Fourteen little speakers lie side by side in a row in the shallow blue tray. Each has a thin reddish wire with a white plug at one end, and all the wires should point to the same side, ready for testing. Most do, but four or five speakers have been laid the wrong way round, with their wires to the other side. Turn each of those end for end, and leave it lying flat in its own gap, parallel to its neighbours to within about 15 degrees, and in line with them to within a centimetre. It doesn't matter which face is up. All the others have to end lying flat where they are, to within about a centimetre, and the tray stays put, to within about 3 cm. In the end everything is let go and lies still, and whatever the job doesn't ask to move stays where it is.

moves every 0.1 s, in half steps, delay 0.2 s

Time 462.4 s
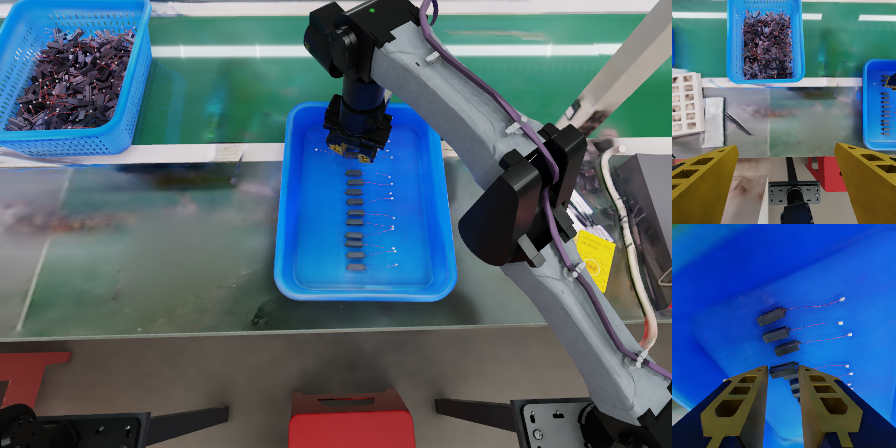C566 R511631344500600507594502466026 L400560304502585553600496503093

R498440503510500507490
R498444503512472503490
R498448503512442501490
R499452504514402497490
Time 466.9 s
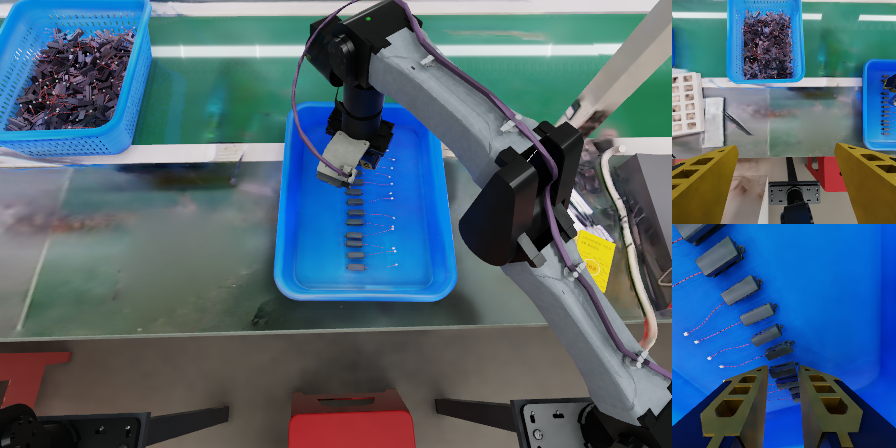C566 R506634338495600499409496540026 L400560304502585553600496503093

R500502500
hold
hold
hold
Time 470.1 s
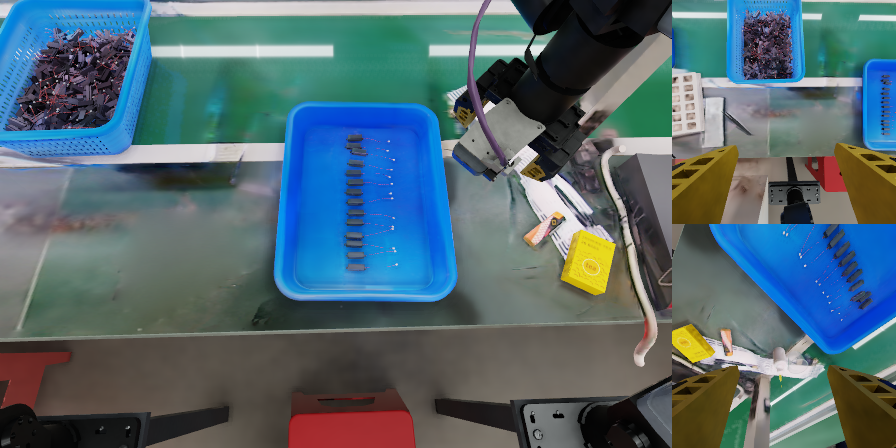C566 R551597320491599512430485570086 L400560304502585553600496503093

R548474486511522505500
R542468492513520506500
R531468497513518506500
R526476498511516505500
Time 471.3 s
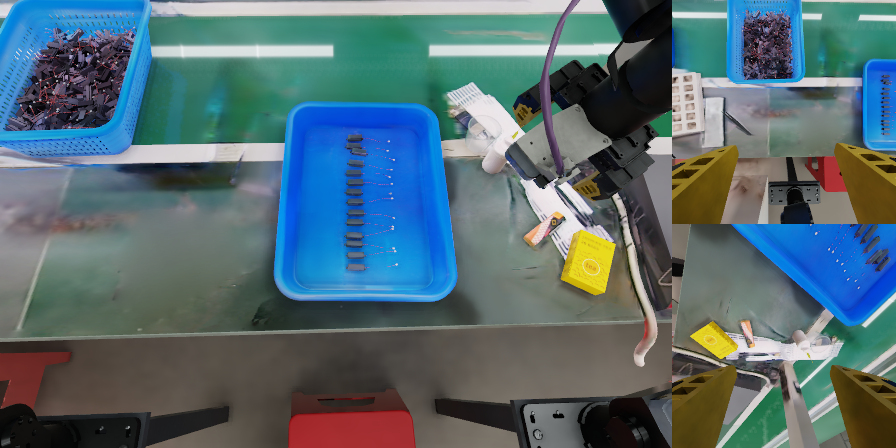C566 R563594316491598518443480580092 L400560304502585553600496503093

R506478506509508504500
R504478505509506504500
R504480505509506504500
R504480505508506503500
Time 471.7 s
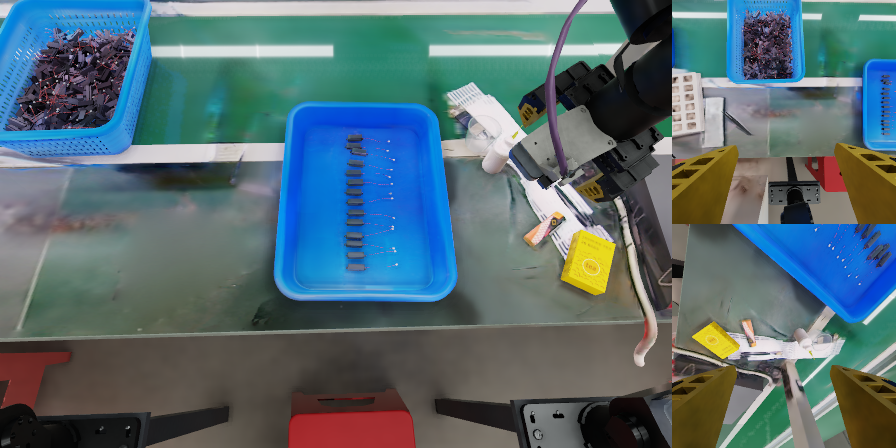C566 R564594316491598519444479581092 L400560304502585553600496503093

R504482505508506503500
R502488504504504501500
R501492506
R499494504
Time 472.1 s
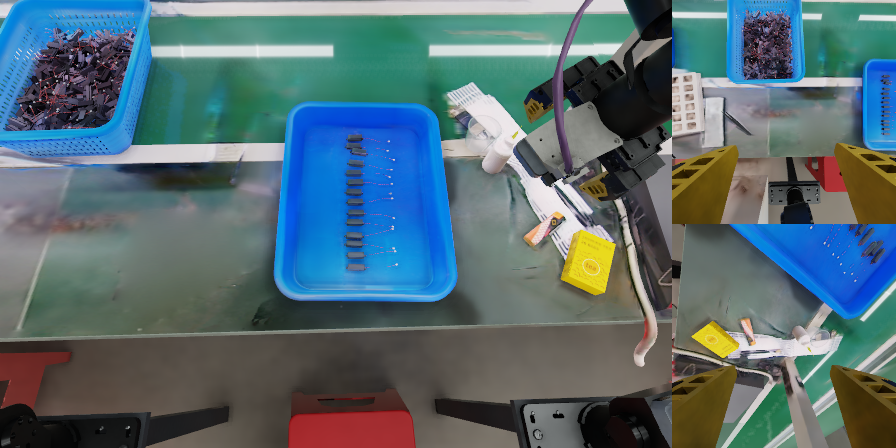C566 R565592316491597522446477581092 L400560304502585553600496503093

R499494504
R499494504
R499494504
R499496504
R499496502
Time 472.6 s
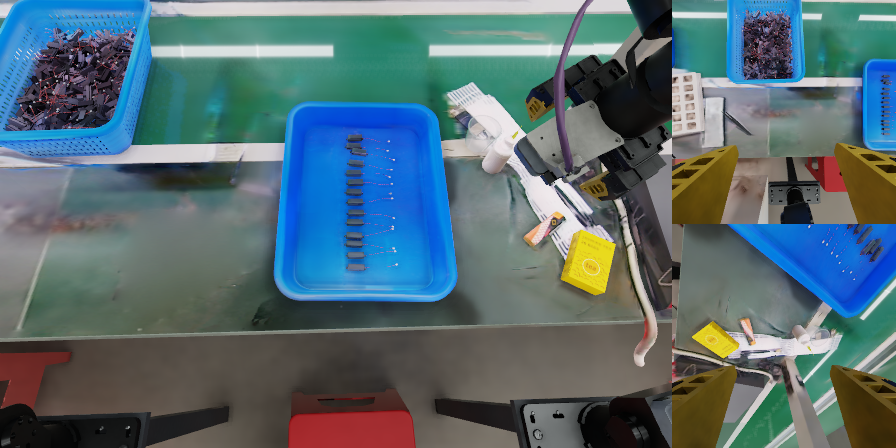C566 R565592316491597523447476582092 L400560304502585553600496503093

R499500502
hold
hold
hold
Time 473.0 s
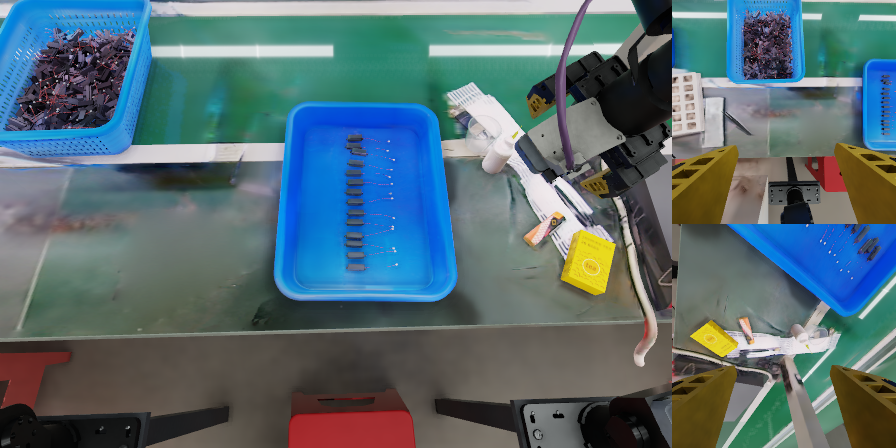C566 R565591316491597523447475581092 L400560304502585553600496503093

hold
R497502501499504502500
R493504503498508503500
R486506507497522505500
R478508512496534509500
R464514517493542510495
R455522520491544511495
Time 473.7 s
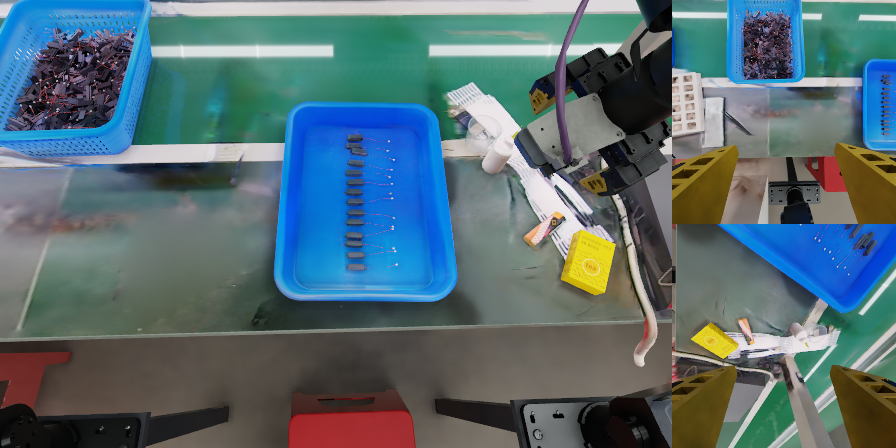C566 R565590317491596525453474584092 L400560304502585553600496503093

R447528525491546511492
R446528526491546511495
R447528529493548510493
R446530531493548510495
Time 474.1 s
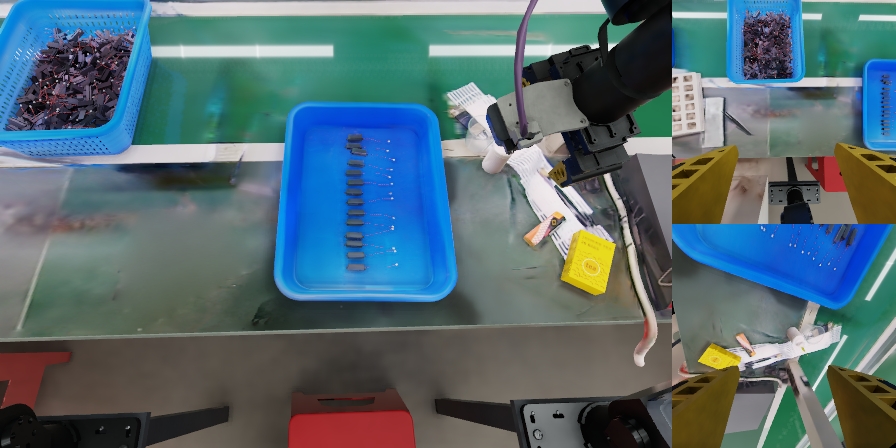C566 R558591321491597525472474592084 L400560304502585553600496503093

R446532531493548510493
R444532532493550510495
R443534531493550510492
R443536531493550510495
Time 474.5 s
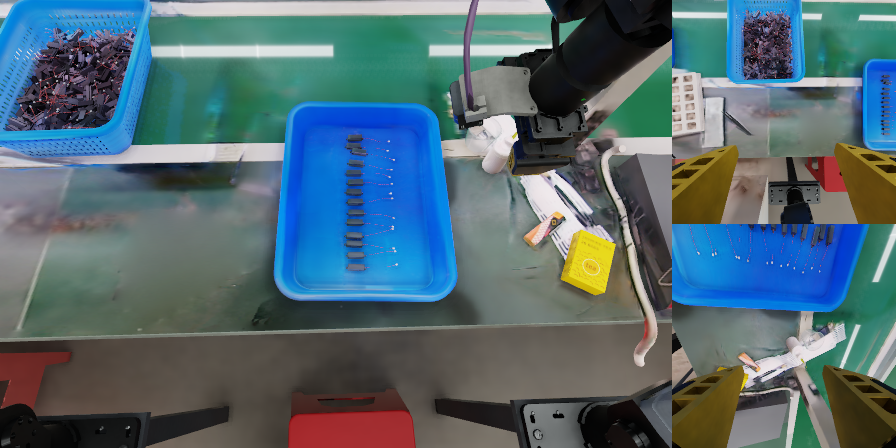C566 R550594326492597524494475597075 L400560304502585553600496503093

R444538530493550510493
R446538531494552508495
R446540531494552508492
R446542531494552508495
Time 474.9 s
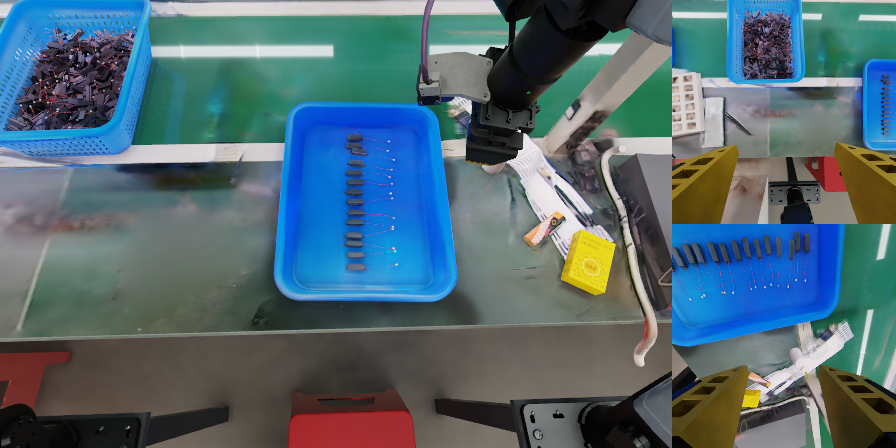C566 R542597332493597524521478595065 L400560304502585553600496503093

R447544529494552508493
R447546529493554507495
R446548526493554507493
R447550525493554507500
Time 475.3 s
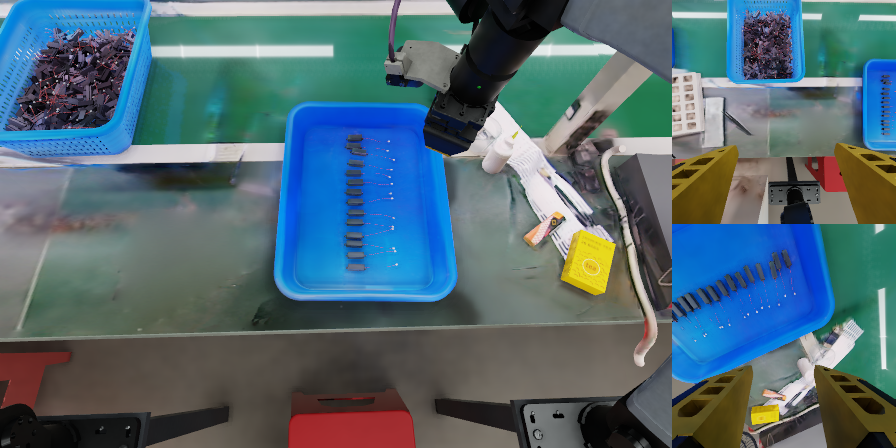C566 R534601338494597525545480587056 L400560304502585553600496503093

R452554518491554506500
R453554519491554506500
R454558518491554503500
R457560514491554503500
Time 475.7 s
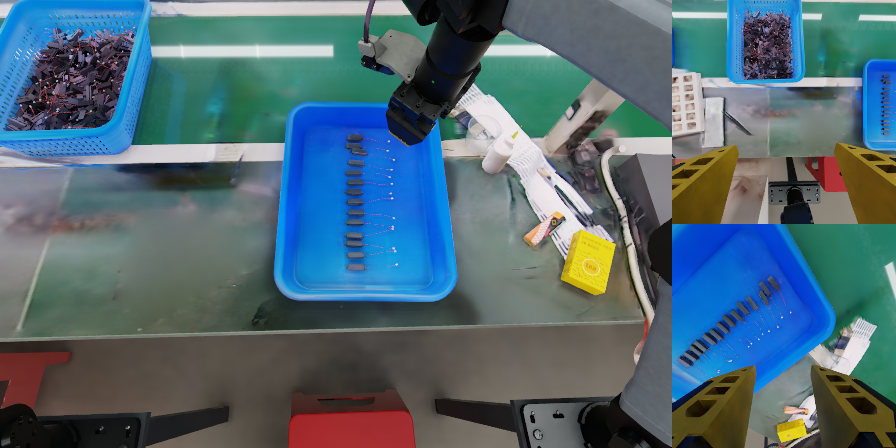C566 R527604343494596526564484575052 L400560304502585553600496503093

R459564511489554502500
R463568509487556501500
R466568508489554502500
R473568504487552501500
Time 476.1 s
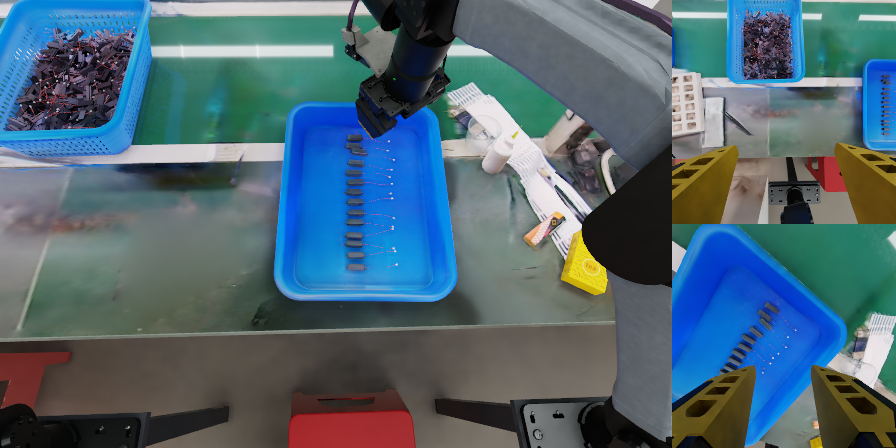C566 R519610348495596527583489554052 L400560304502585553600496503093

R482562498488542499500
R485556497489538498500
R489554495491536496500
R490552493491534496500
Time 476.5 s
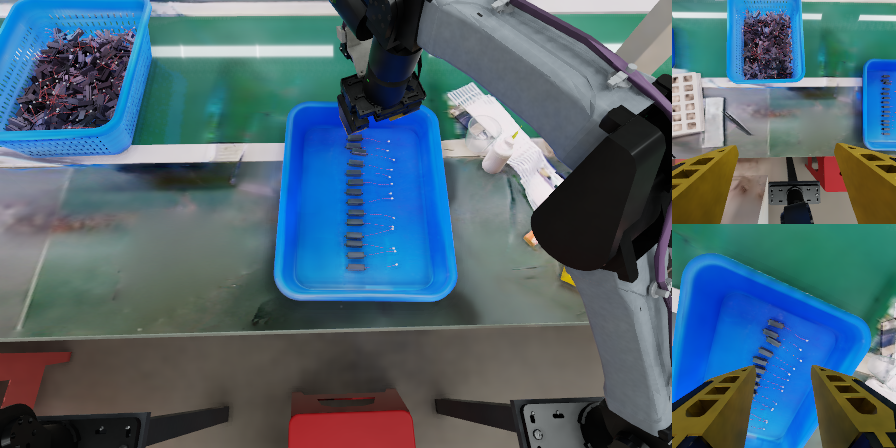C566 R516615350497596526593493536052 L400560304502585553600496503093

R495552489489526495500
R498552489489528495500
R498550492491532496500
R497552491491536496500
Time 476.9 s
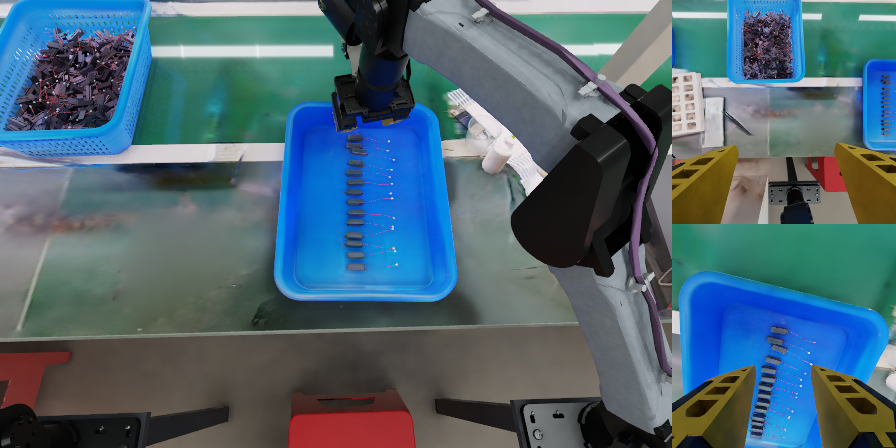C566 R514617351498597526598497521052 L400560304502585553600496503093

R498550489489532495500
R501550488490526493500
R504546486491518492500
R508542484489510491500
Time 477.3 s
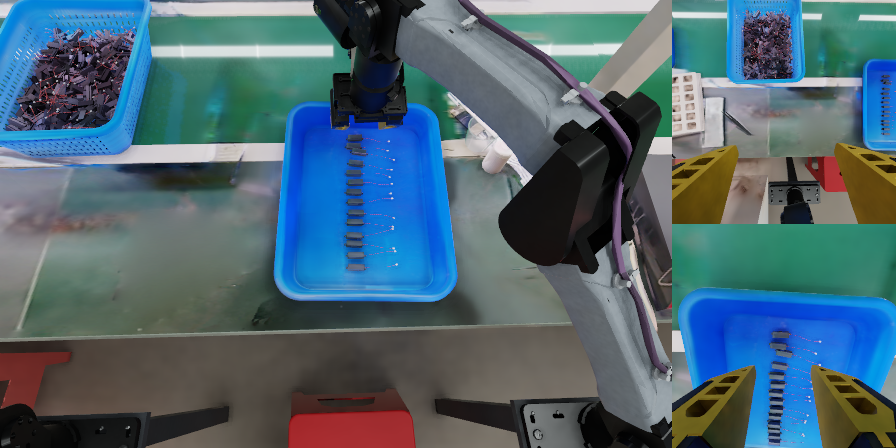C566 R513620352499597526600500504052 L400560304502585553600496503093

R507542483491504489500
R507542483491502489500
R506542484491500489500
R507540486491500489500
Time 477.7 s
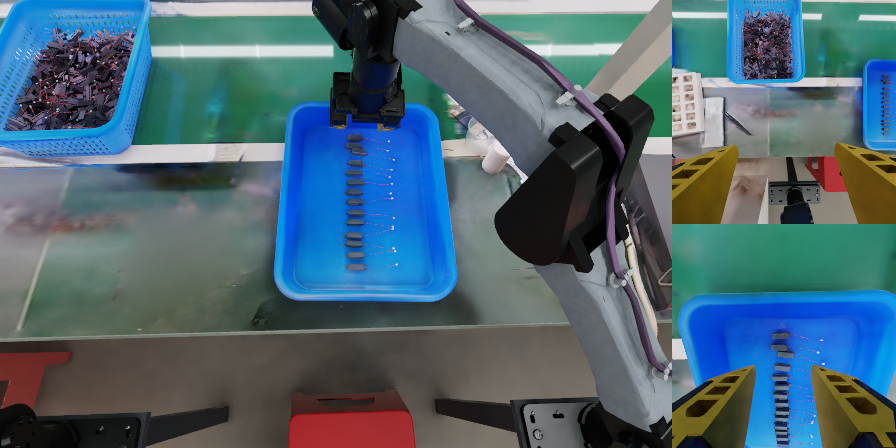C566 R513620352499597526600501499052 L400560304502585553600496503093

R508532488491500492500
R507516493496500495500
R503498499
R502490501
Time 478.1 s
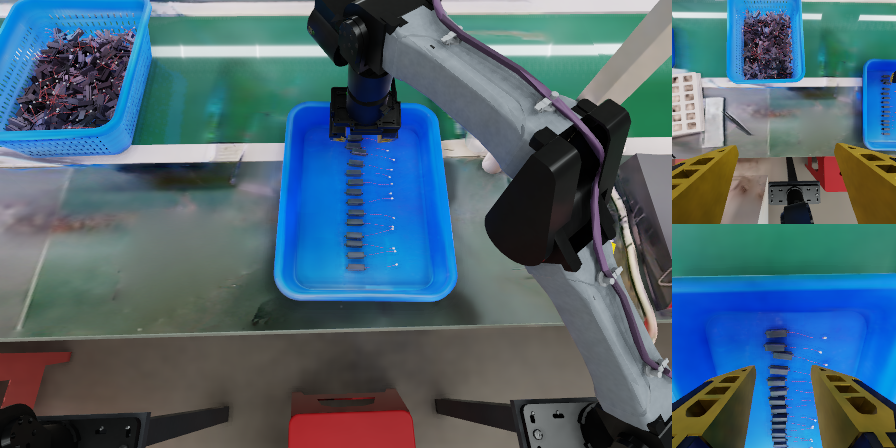C566 R514626350504598521600496499052 L400560304502585553600496503093

R498484503
R498486503
R496482507
R496480507505500503500
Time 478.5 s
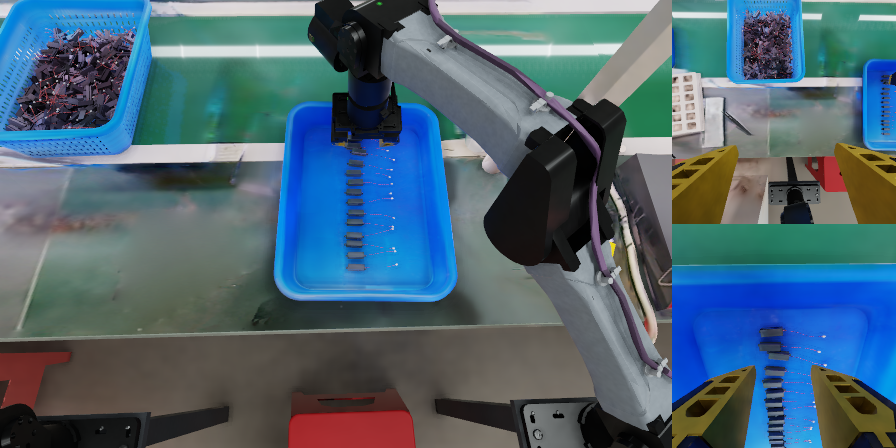C566 R515628349506598519600494499052 L400560304502585553600496503093

R496478507505500503500
R494478506504500505500
R494478508506500506500
R496482507
R498486503
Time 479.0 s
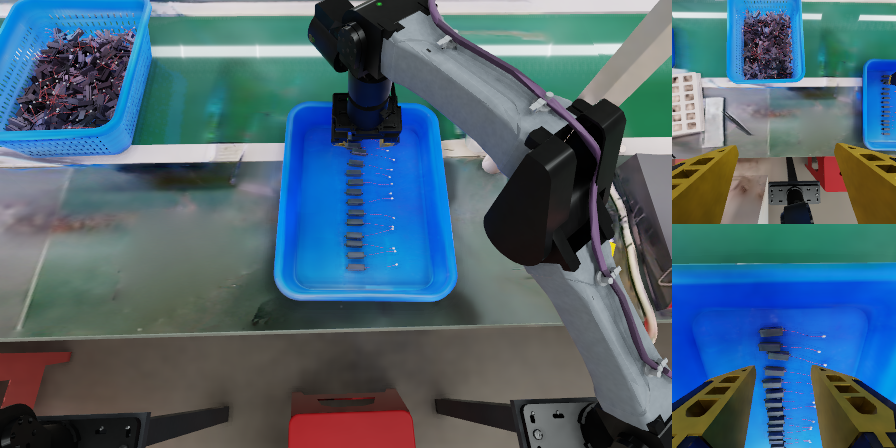C566 R515627349506598520600494499052 L400560304502585553600496503093

R499492502
hold
R501506498
R502510497
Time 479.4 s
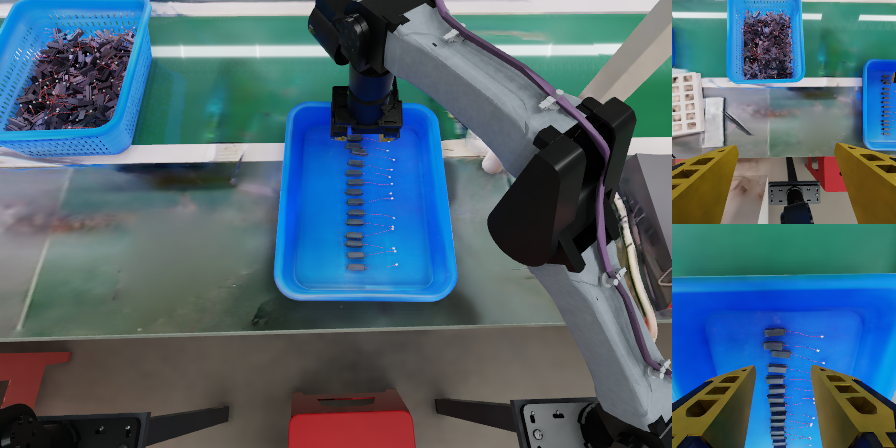C566 R514624350504597522600496499052 L400560304502585553600496503093

R501508498
R499504497
R498502499
hold
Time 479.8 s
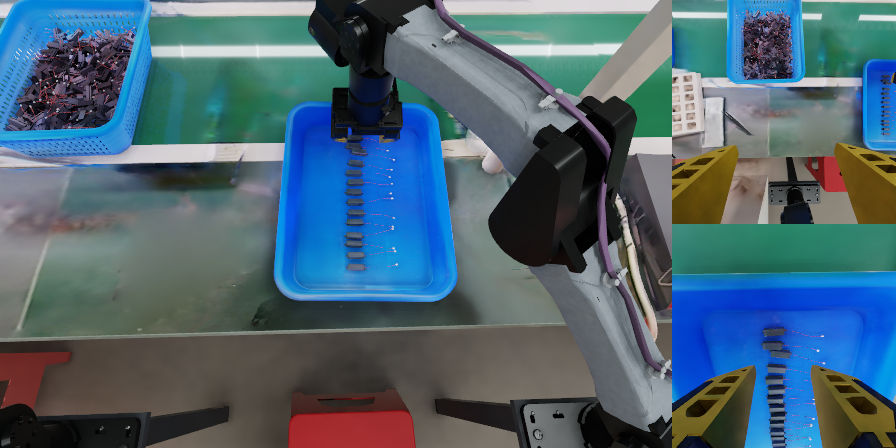C566 R515625350505598522600496499052 L400560305502585553600496503093

R495512497
R492524494
R492532494
R489526498
R487518501
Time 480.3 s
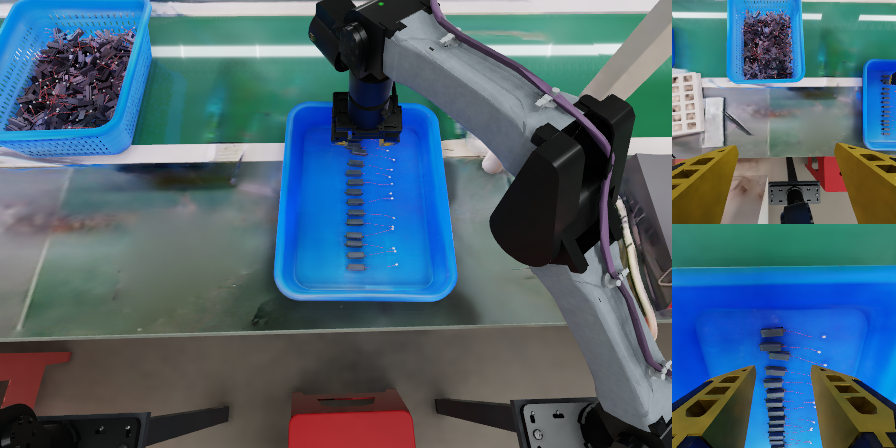C566 R515628349505598520600495499052 L400560305502585553600496503093

R484510502
R484502502
R486502500
R487506498
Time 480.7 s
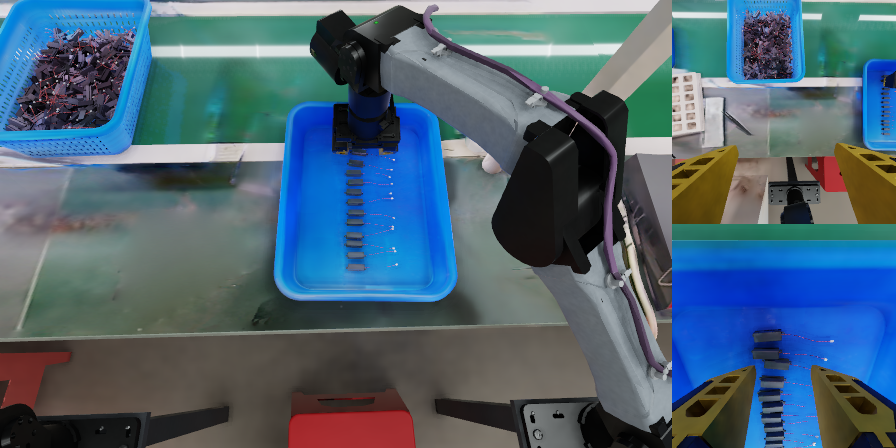C566 R515633349506598520600494499052 L400560305502585553600496503093

R491512496
R491508496
R489502498
R489496498
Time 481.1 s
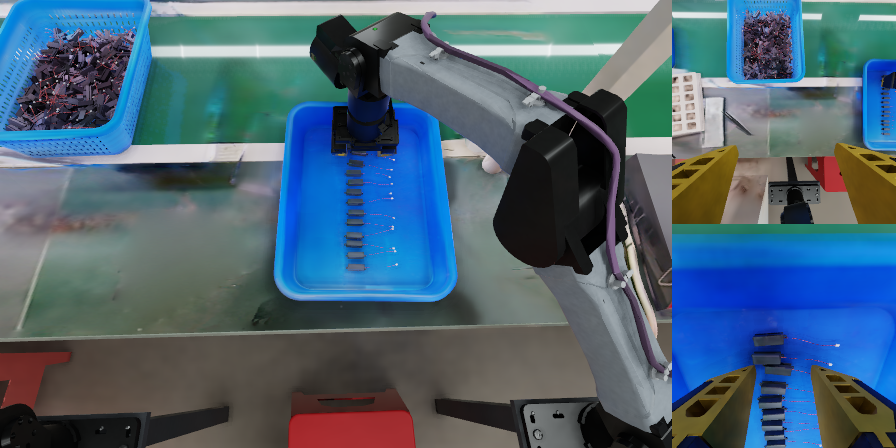C566 R515635349505598521600495499052 L400560305502585553600496503093

R491496496
R491496496
R492496494
R492496494
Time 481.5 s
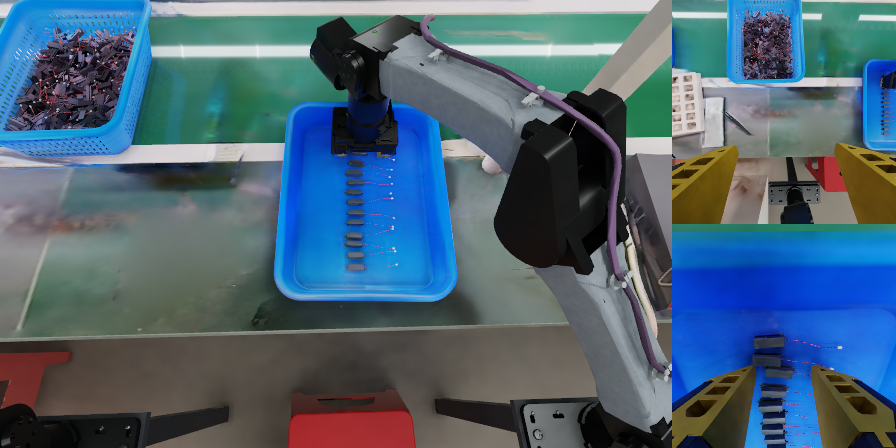C566 R515635349505598521600495499052 L400560305502585553600496503093

R493496496
R497498498
hold
hold
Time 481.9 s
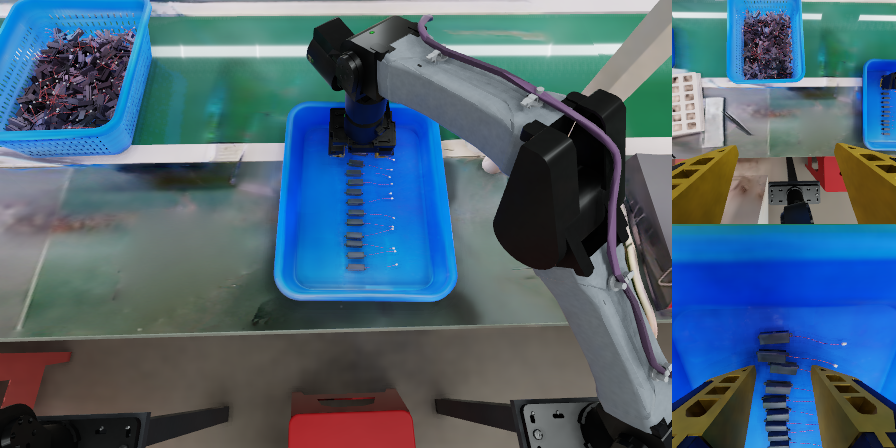C566 R513634349504598521600496499052 L400560305502585553600496503093

hold
R502500501498500499488
R502500501498500499488
R502500501499498497483
R501498503501500498488
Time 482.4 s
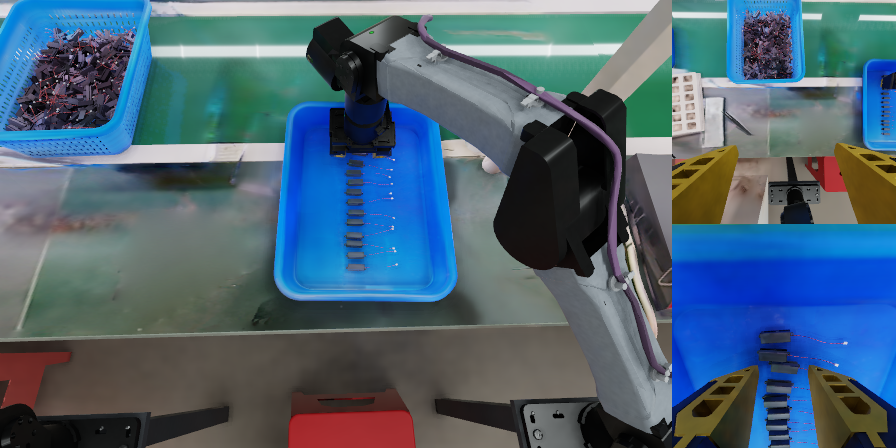C566 R513634348504598521600496499043 L400560305502585553600496503093

R501500503501500498484
R502502501499498497489
R501490503501500498493
R501482503503500499494
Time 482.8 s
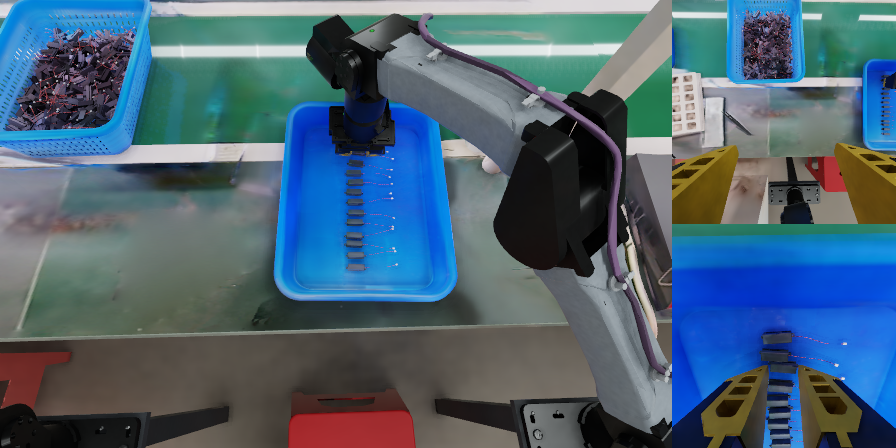C566 R513634349503597522600497499026 L400560305502585553600496503093

R500470500504496501494
R499456497508494503490
R496456495508490503490
R493462493506484502504
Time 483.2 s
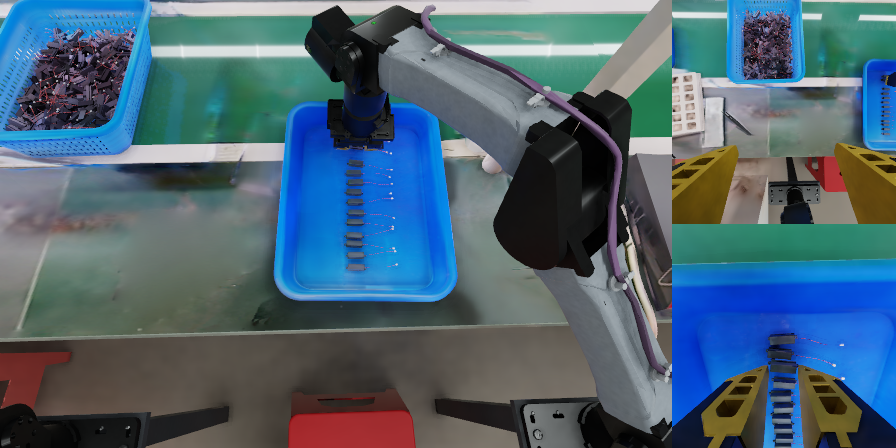C566 R512631350502597524600498499025 L400560305502585553600496503093

R492492490501484498500
R496524485496486495500
R498538484493488493500
R499538487492490494500
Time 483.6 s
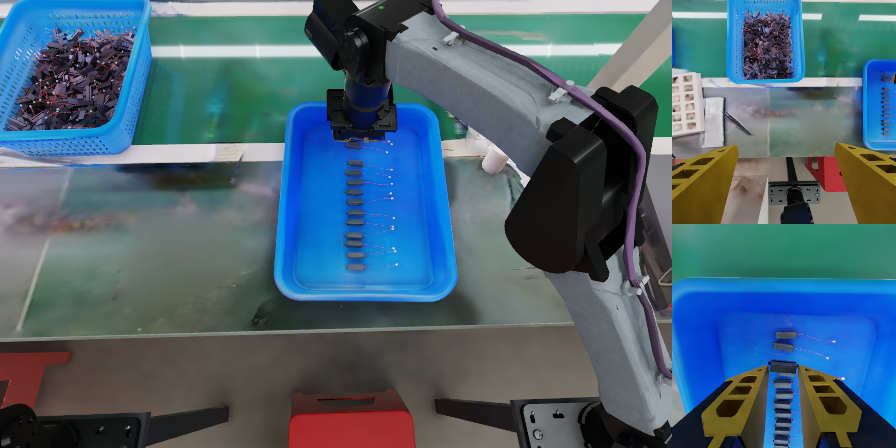C566 R511625350499596527600500503025 L400560305502585553600496503093

R499538490493494496500
R501544491492494494500
R502550489492496494500
R502554489490496493500
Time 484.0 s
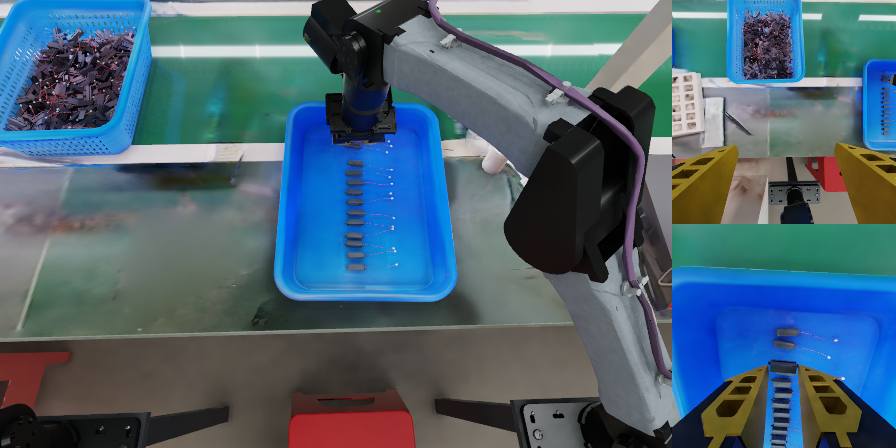C566 R511626349500596526600499506025 L400560305502585553600496503093

R503560488488496492500
R503564488488496492500
R503564488488496492500
R503560488490496493500
R502558489490496493500
R502558489490496493500
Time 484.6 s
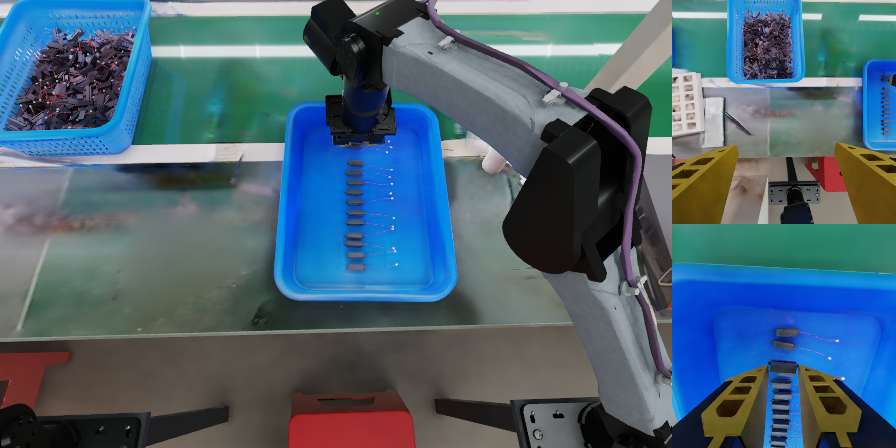C566 R511627349500597526600498506025 L400560305502585553600496503093

R502556489490496493500
R502556489490496493500
R502550489492496494500
R501534491493496496500
R498514496
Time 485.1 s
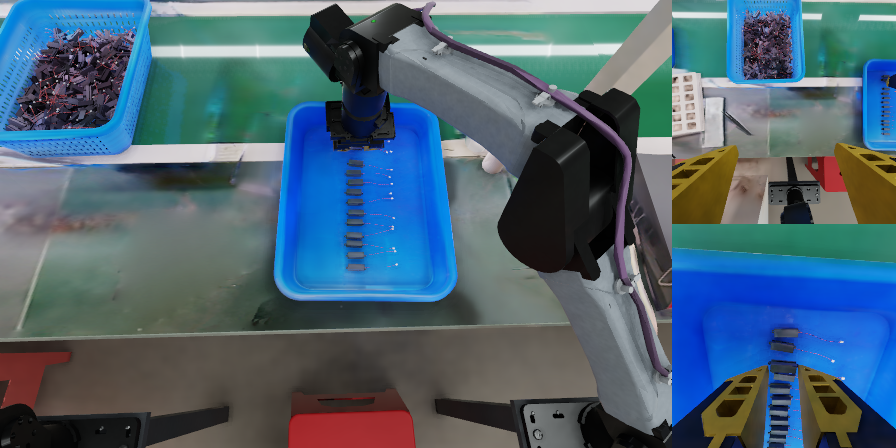C566 R511631349502597523600496507025 L400560305502585553600496503093

R496500502
R496500502
R496500502
R496500502
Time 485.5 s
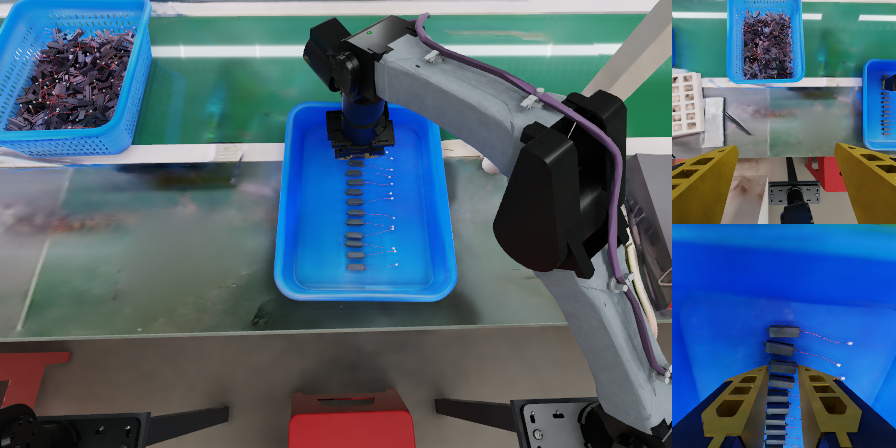C566 R512634348503598521600495508026 L400560305502585553600496503093

hold
hold
R501500498500502500490
R501500498500502500504
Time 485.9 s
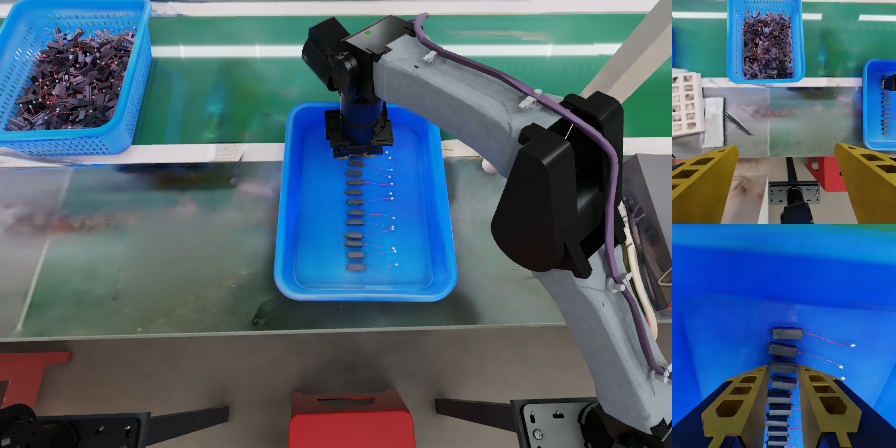C566 R511634348503598522600496509025 L400560305502585553600496503093

R501500498500502500514
R501500498500502500508
R501500498500502500516
R503498499500502500510
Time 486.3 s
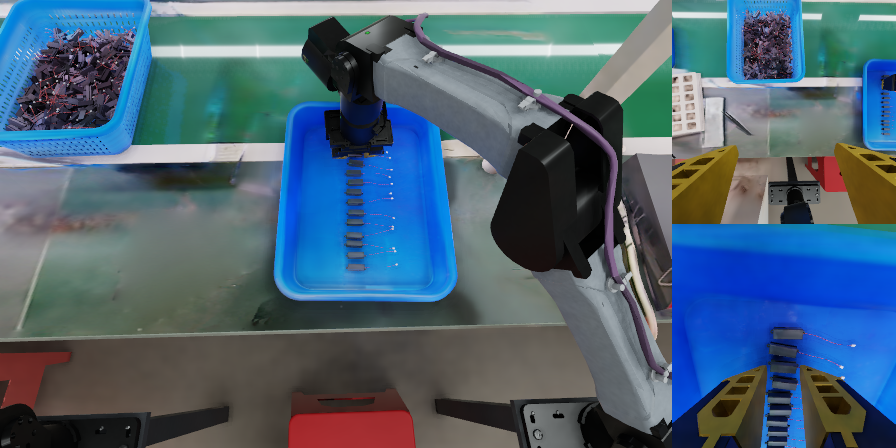C566 R511634348503598522600495509032 L400560305502585553600496503093

R503490499500500500507
R503482499
R503462499
R502438501
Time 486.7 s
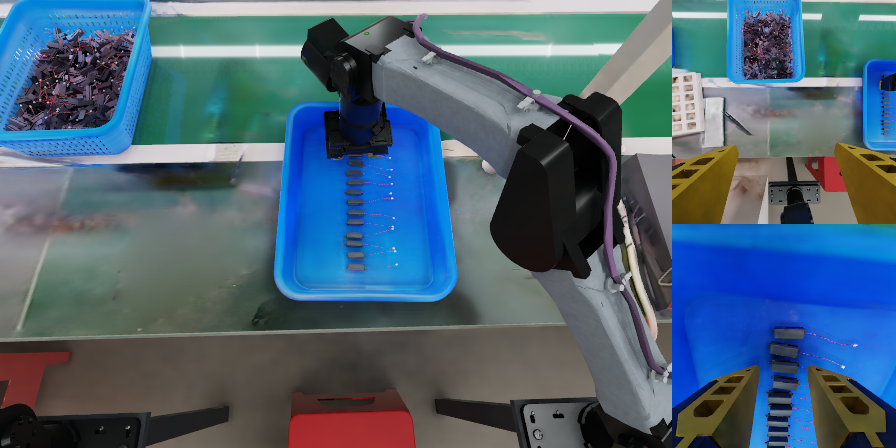C566 R511634348503598522600495509045 L400560305502585553600496503093

R508408498503502502500
R521392490502502504500
R554390469499506502506
R577368460499508504506
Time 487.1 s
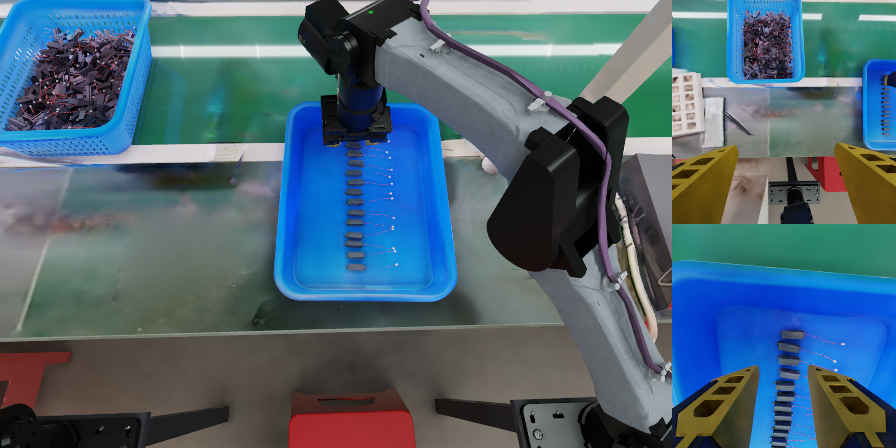C566 R510627350500597524600497509045 L400560305502585553600496503093

R566372470504508508512
R579364479508512510510
R594380472504514508505
R604406459501514506509
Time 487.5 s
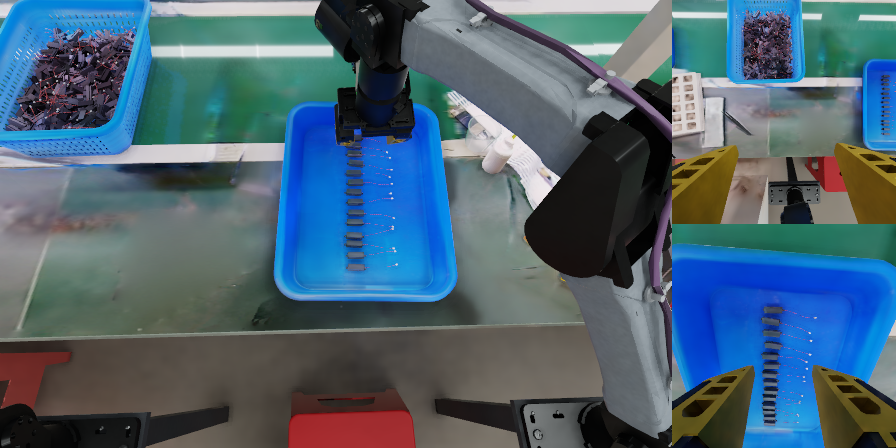C566 R517617344501598521600497507057 L400560305502585553600496503093

R602412460503514507509
R592414463506514509505
R583418467511514509509
R583426467511514509509
